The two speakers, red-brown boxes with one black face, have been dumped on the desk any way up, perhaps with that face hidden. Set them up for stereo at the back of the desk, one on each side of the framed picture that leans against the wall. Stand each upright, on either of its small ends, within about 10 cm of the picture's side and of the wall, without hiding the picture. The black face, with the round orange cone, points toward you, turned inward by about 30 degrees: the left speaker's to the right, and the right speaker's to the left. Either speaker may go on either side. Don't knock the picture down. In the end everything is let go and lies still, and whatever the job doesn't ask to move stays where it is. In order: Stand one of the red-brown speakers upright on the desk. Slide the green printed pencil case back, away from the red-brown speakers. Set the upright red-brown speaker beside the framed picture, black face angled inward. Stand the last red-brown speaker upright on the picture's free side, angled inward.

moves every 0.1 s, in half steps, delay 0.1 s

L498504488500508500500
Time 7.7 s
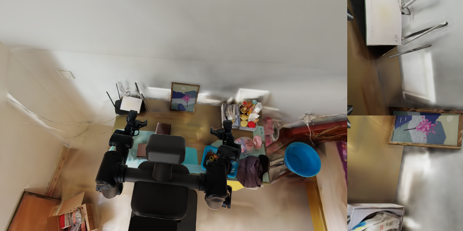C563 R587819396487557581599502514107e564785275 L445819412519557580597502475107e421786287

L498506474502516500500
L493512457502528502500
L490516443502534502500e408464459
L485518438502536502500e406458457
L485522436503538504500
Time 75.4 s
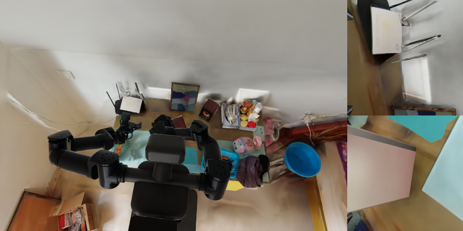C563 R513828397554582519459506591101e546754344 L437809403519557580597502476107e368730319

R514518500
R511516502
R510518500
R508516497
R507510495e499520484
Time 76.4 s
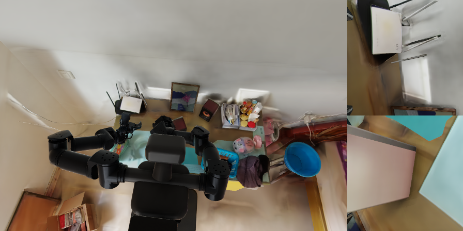C563 R514833397555582519459507591101e545760339 L437809403519557580597502476107e368730319

R508502501
R506502501
R506502499502502498514
R506502499502502498507
R500502498498500500506
R495502497
hold
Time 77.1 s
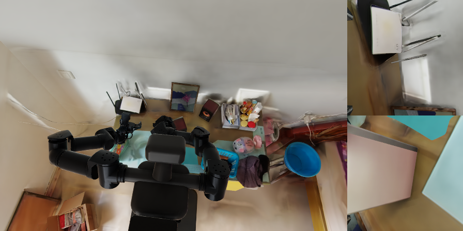C563 R515833397556581518459507591106e545761338 L437809403519557580597502476107e368730319

hold
hold
R496478499
R492456499
R493434505
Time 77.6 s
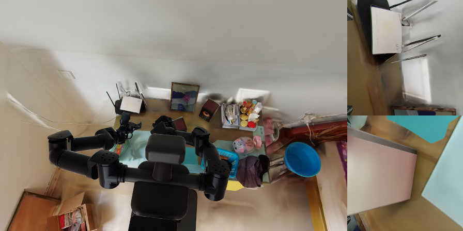C563 R515830396556581517460508591106e546759339 L437809403519557580597502476107e368730319

R501424506e525408565
R509418515508494497500
R531428515508490497500
R553446503504488497500
R563454499502490498500
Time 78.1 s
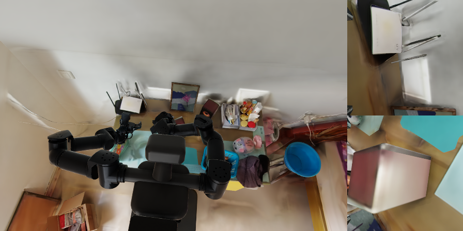C563 R517815396555581520457507590106e554744349 L437809403519557580597502476107e368730320

R566468497500488500500 L515500506498498500500
R572478494500484500500e580446503 L530502511498496500500
R576484491502484500500e575444499 L537500516498496498500
R574480494504482497500 L548502518494492499500
R576484493500482500500 L563502522494488499500
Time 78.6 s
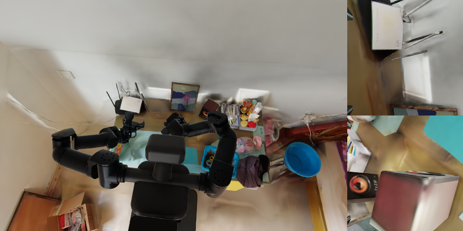C563 R533810394552581527446507584106e572733350 L443810404516559579598502479107e371733324

R574488492500482500500 L573498522494490499500
R576488491500484500500e571454474 L572502516494490499500
R575492489500484500500e568452470 L574500516494490499500
R576488491502484498500 L575504512491490497500
R576492491502484498500 L573502510491488497500e557544535
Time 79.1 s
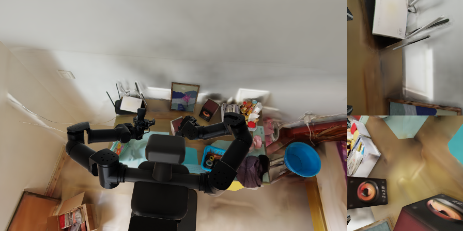C563 R551808391547581535433507574106e591724343 L459812408508565576599500489107e382742336

R575496489500484500500 L574502506491488497500e560546530
R576496491500486500500 L575506497491488497500
R576494491502486500500 L572508494492488499500
R576496491502484500500 L573506490491488497500
R575496489500486500500 L571506488491488497500
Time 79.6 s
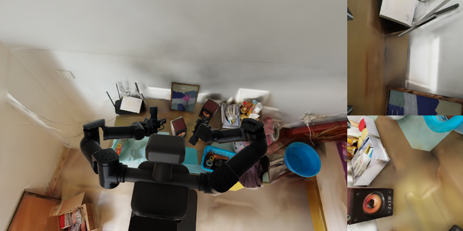C563 R569808389541581542423507563106e606718330 L477813408500570571600499501107e398751345

R575496489500488500500 L570506484491488497500
R576494491502486500500 L572506480491488497500
R575496489502486498500 L569506476492488499500
R548494494500494498500 L566508473490488500500
R520494501e510504478 L568508468489488498500
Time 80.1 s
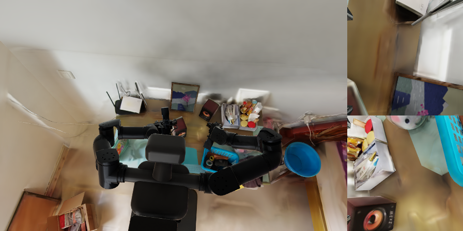C563 R586808386536581546415507553106e617713315 L494814403493576565599499512107e415757349

R501496504e505508491 L566506469491488497500
L563508463491490497500
L560508461492490499500
L552498473499494504500e583422557
L533492490503498504500
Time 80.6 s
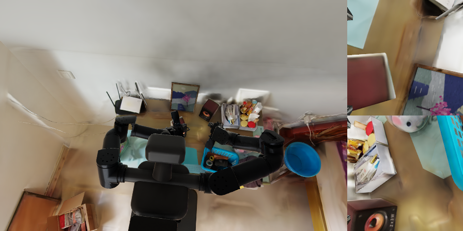C563 R587807386536581546415507553106e618714313 L510817393488582556597498524107e433754356

L525496490500498502500
L524502484498494500500
L527500481498496500500
L520500486
L515498491500496500500
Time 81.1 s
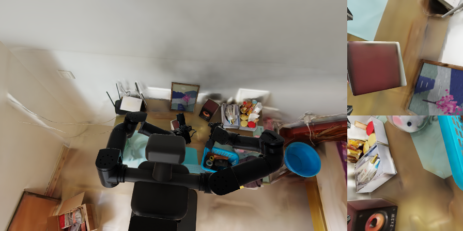C563 R587807386536581546415507553106e618714312 L517817388486583554596499527107e444747359

L513500492
L511500494498498500500
L509500492
L511500492498498500500
L511500494
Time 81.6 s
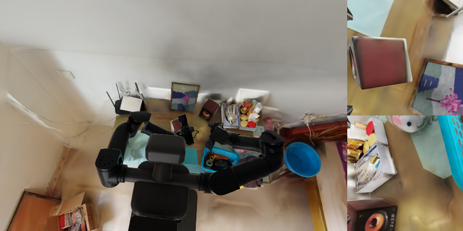C563 R587807386536581546415507553106e618714312 L520817386485584553596499529107e449746360

L504500499
Le509488505
Le507488505
L502496502
hold
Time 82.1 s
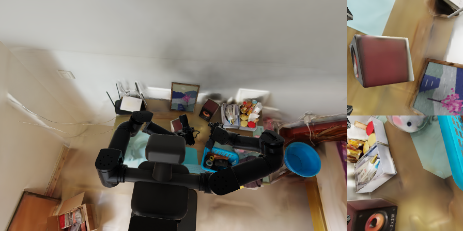C563 R587807386536581546415507553106e618714312 L521817385484584552596499529107e451744360

hold
hold
hold
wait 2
L496510511502496500500
L491520520504492499500
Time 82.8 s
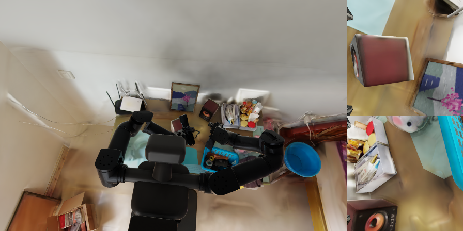C563 R587807386536581546415507553106e618714312 L521817385485584553596499529107e451744360

L488528522502492500500
L491532520
L493528517
L492524515
L494522511
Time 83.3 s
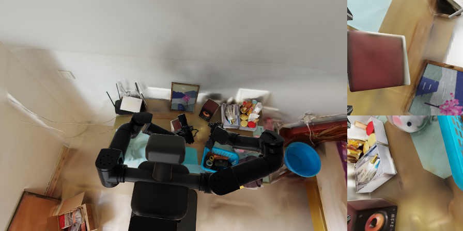C563 R587807386536581546415507553106e618714312 L520823390483583553594498533107e451747358

L494520511
L494520511
L494522511
L494522511
L492524512
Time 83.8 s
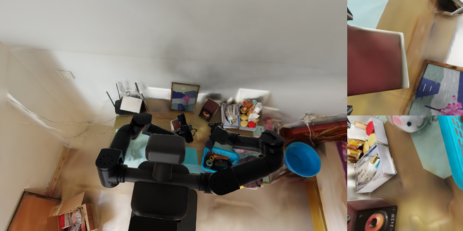C563 R587807386536581546415507553106e618714312 L519827393483583553594498533107e451749357

L492524514
L492524514
L494518511
L495514507
L496510503500500502465
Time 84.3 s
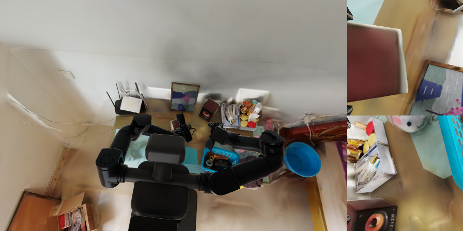C563 R587807386536581546415507553106e618714312 L517832396483583553594498533107e452751356

L498506500500500500465
L498502500500500500472
L500502502500500500478
L500502502500500500478
L500502502500500500478
L500472502
